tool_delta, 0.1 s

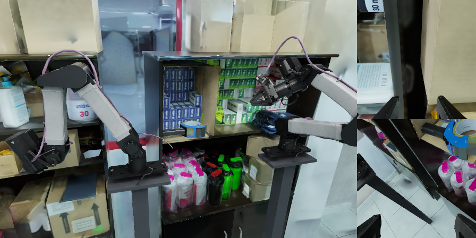R 312 228 882, -85 49 19, 40 36 84, 60. L -515 366 760, -42 8 90, 4 100 -7, 30. Camera 460, 0 33 95, 100 -1 0

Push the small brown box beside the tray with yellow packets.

R500500500500500500501 L500503500500500499501
